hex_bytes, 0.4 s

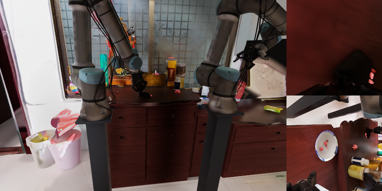R 725 121 1140, -74 67 6, -67 -74 6, 88. L -14 312 1024, 19 98 10, 87 -22 44, 9. Camera 445, 0 30 95, 100 -1 0

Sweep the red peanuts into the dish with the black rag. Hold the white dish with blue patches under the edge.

80080080080080080000079D9168427F880C7D1FF9
